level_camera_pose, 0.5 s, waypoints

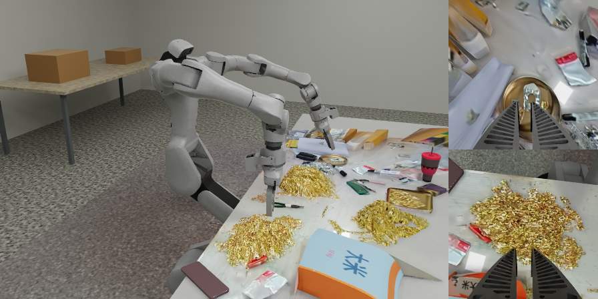R 163 718 1338, 0 100 0, 24 0 97, 29. L 578 767 2148, 42 91 8, 15 1 -99, 23. Base. Camera 849, 0 34 94, 100 0 0
R541679584500600500524500597029 L645692787542591508515501401023 B500500500

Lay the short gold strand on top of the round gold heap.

R541680584500600500524500597030 L633684747542590496479506402024
